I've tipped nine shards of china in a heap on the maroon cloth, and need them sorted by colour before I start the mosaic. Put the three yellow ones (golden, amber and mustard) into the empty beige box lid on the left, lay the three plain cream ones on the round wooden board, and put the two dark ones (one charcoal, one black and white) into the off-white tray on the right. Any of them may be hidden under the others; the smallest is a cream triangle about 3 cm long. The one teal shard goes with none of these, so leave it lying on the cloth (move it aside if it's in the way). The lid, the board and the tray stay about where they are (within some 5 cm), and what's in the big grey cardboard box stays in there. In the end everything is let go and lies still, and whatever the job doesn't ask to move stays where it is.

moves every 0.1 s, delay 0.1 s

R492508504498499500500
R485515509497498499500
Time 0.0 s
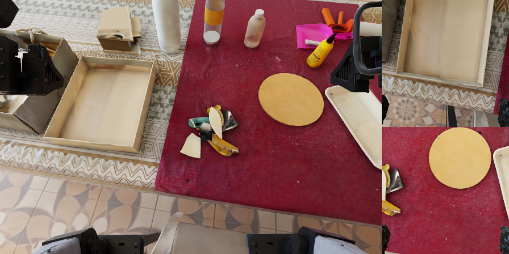C565 R575562301499588547600501501094 L438564299501588547600499500094

R473530515492497499490
R466539520490498499490
R460549524487499498486
R456554524486500498491
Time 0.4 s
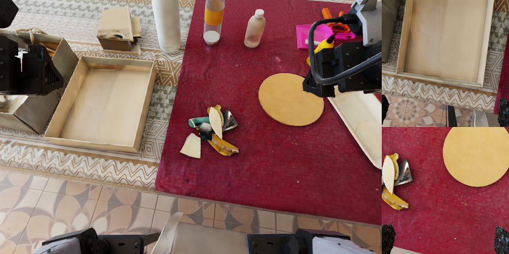C565 R564572304495593537600501509083 L438564299501588547600499500094

R454556525486500497486
R454556525486500497491
R452553526486500498487
R449552525486500499491
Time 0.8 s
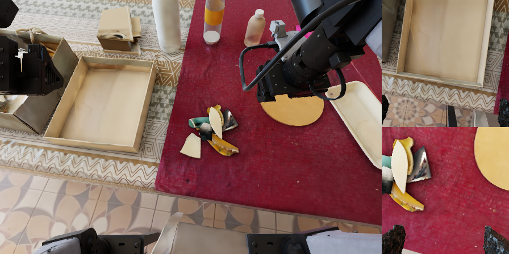C565 R548591311496598518599501516066 L438564299500588547600499500094

R449547521485499499488
R450542517485499500492
R453534519492500501500
R455529522498502502500
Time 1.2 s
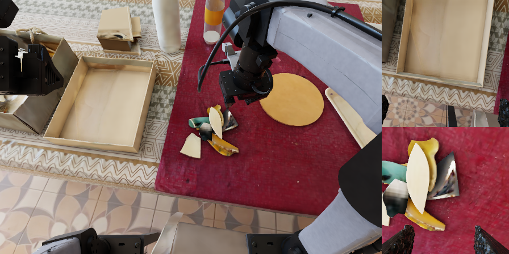C565 R532609318498600501598501520052 L438564299500588547600499500094

R464519516500503502500
R471512512501503502500
R486508504499503500500
R497508499498503497500
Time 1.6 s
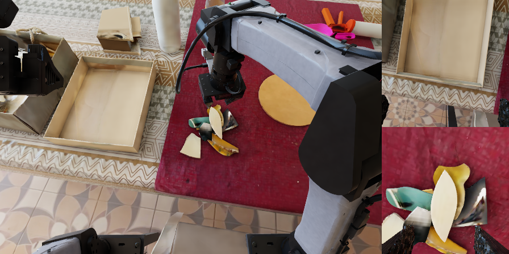C565 R522616322498600500598502520052 L438564299500588547600499500094

R500506498498502497500
R500505498498502498500
R500504498
R499504498
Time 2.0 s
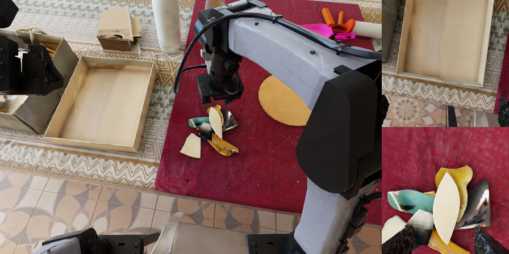C565 R521616322498600500598502519052 L438564299500588547600499500094

R499504497
R500504498
R500504498
R500504497
R499504497
R499504498
R500504497
R500504497
R500504497
R500504497
R500504497
R500504497
R500503498
R500501498
hold
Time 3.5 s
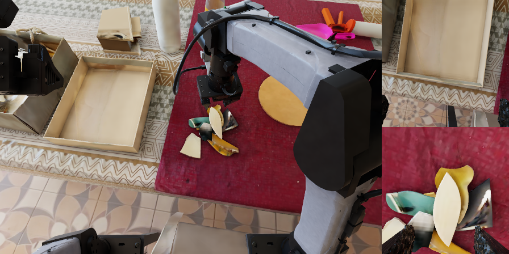C565 R521618322498600499598502518052 L438564299500588547600499500094

R500498499
R501498499
R501498499
R501498499
R501498499
R501498499
R500508502501500500500
R498519506502501500500
R499527504
R500533502
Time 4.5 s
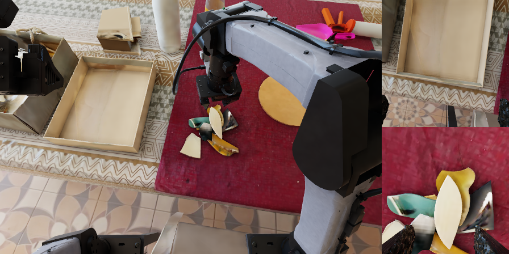C565 R521619323498600500598502517052 L438564299500588547600499500094

R501532499
R501527500501501501500
R500521500
R500517500
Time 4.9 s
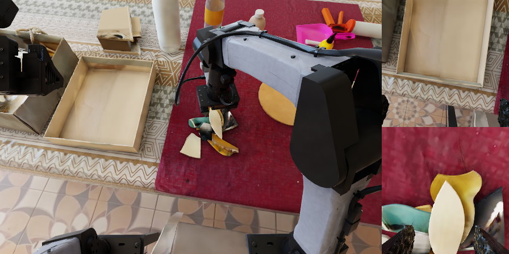C565 R521627321499600498599501517052 L438564299500588547600499500094

R501516499501500500500
R502515498
R501511499
R501509499
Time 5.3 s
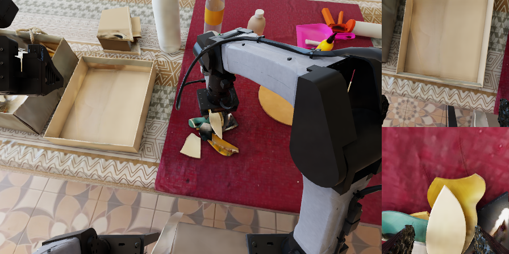C565 R522630321499600498599501517052 L438564299500588547600499500094

R501507499
R501507499
R501507498
R501507498
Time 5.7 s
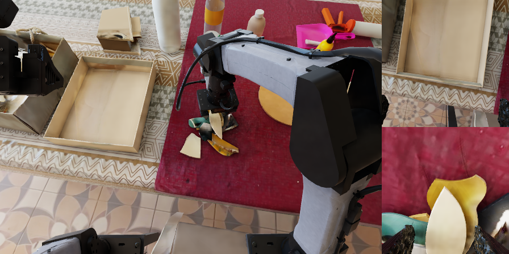C565 R521631321499600499599501517052 L438564299500588547600499500094

R501507498
R502507498
R502507498
R502507499
R502506499
R501506499
R501506499
R501506499
R502506499
R501506499
R501505499
R501505499
R502505499
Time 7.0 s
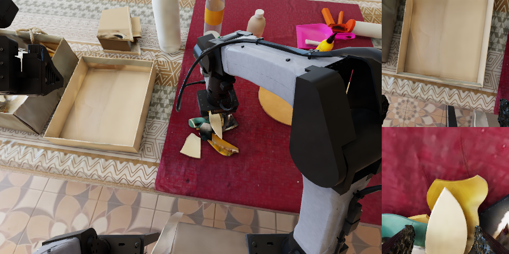C565 R521631321499600499599501517052 L438564299500588547600499500094

R501505499
R501504499
R501504499
R501504499
R501504499
R501504499
R501503499
R501503499
R501503499
R502503498
R502504498
R502504498499500499495
R502504498499500499495
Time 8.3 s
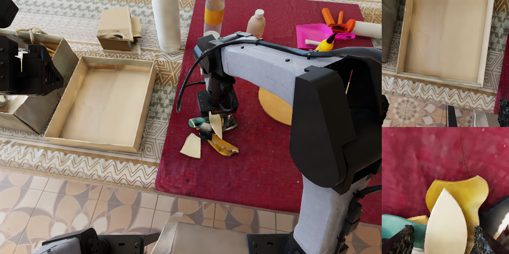C565 R522632321499600499599501517051 L438564299500588547600499500094

R501504497499500500494
R501504497499500500494
R501504497498500500494
R501504497498500500494
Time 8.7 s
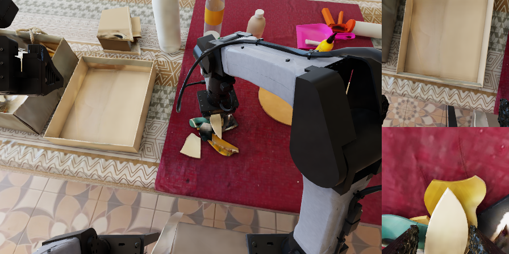C565 R522631321500600499599500517044 L438564299500588547600499500094

R501505497498500500494
R500505497499500500494
R500505498499500500494
R501505497498500500494
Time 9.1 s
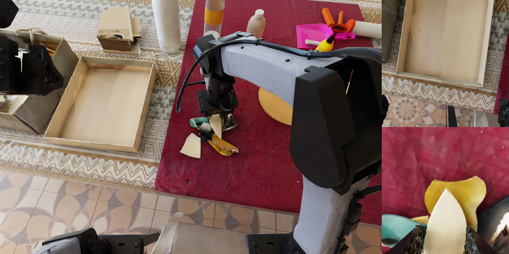C565 R522631321500600500599500517036 L438564299500588547600499500094

R502505497498500500494
R503505497498501500494
R502505498498501500495
R503505498498501500495
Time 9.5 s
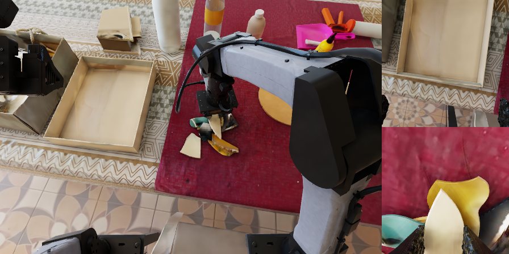C565 R521631321499600500599501517033 L438564299500588547600499500094

R503505498498501500507
R502505498
R502505498
R502505498
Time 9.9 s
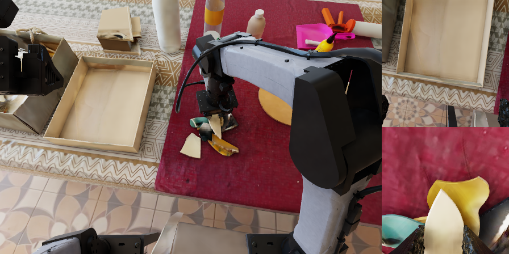C565 R521631321499600500599501517033 L438564299500588547600499500094

R502505498
R502505498
R502504498
R502504498
R503494496497501499500
R505484493495500499500
R508470496495501499500
R510456501496501499500
R523450509499494500500
R539452512500487501500
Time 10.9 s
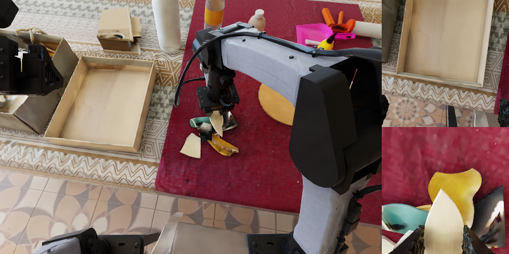C565 R522626322500600498599500517033 L438564299500588547600499500094

R561466514497477500500
R573473518496469500500
R576477525497465501500
R575484527497462502500
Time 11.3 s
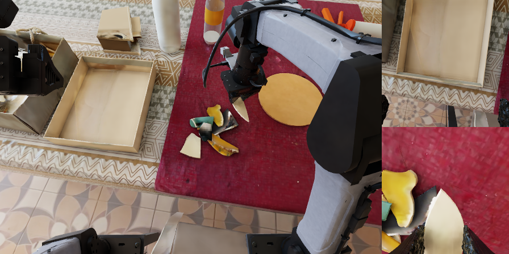C565 R541618330500600498595501531033 L438564299500588547600499500094

R573490527496460502500
R572490526497459502500
R570491525497460502500
R568492522497461502500
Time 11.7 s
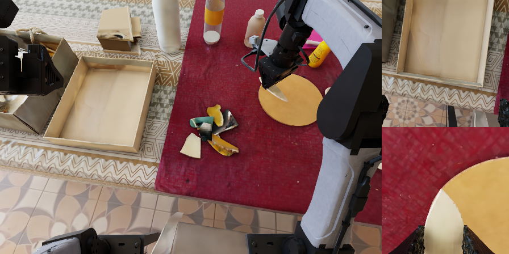C565 R566618343499600497582502557033 L438564299500588547600499500094

R555503525501467500500
R543515525504473499500
R524515512503481499500
R510508508504486499500
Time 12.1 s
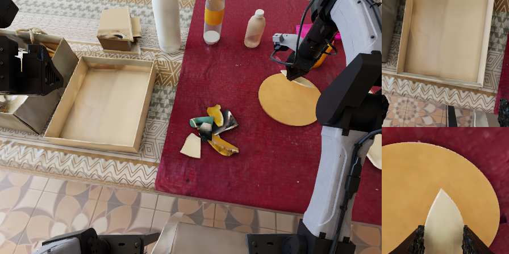C565 R586624353499600500565500576033 L438564299500588547600499500094

R503500506505491500500
R501494505506494500500
R501486506507496500500
R501482505507497500500
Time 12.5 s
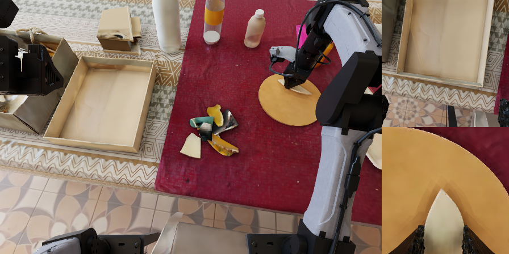C565 R587632352499600496560504580033 L438564299500588547600499500094

R499487504504496500500
R497497502502496500500
R497497502501496500500
R497496502501497500500
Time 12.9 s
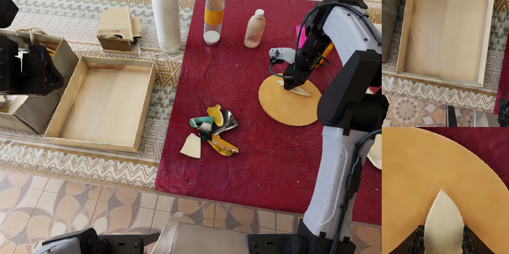C565 R587633352499600497559503580033 L438564299500588547600499500094

R497496502501497501500
R497496503502497501500
R497496503502497501500
R497496503501497501500
R497496502501497500500
R497496503502497500500
R497496503502497500500
R497496502501497501500
R496494499500497501516
R495492496499497501516
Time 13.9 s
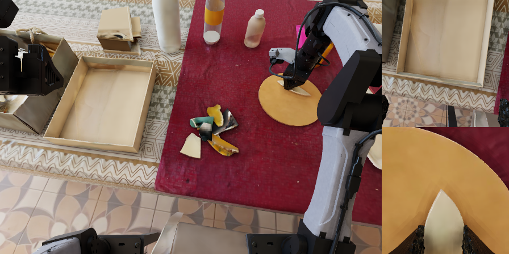C565 R587633352499600497559503581036 L438564299500588547600499500094

R496479495498500502510
R496466493498504503500
R489439493503513504500
R482420488507521504500
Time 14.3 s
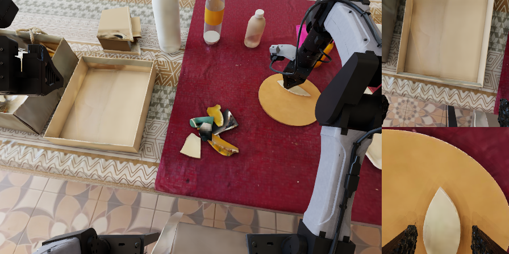C565 R586629353499600498560502580048 L438564299500588547600499500094

R459432480505525506500
R437437478507527507500
R419447470507527508505
R413458469508529508505
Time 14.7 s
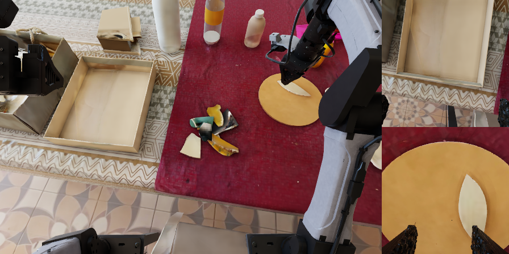C565 R576618346498600496577504564049 L438564299500588547600499500094

R417466468508531508505
R422469468507534508500
R423469469507535508500
R422468468507535509500
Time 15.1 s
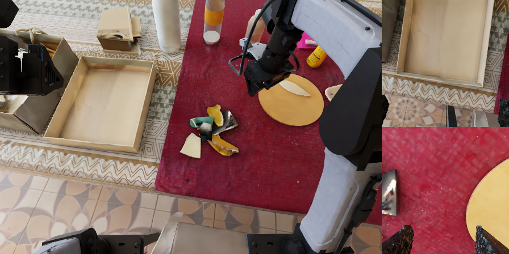C565 R550615331495600495590506543054 L438564299500588547600499500094

R422472468506534509505
R424475468506533510505
R435483473505527509500
R445488477505521508500
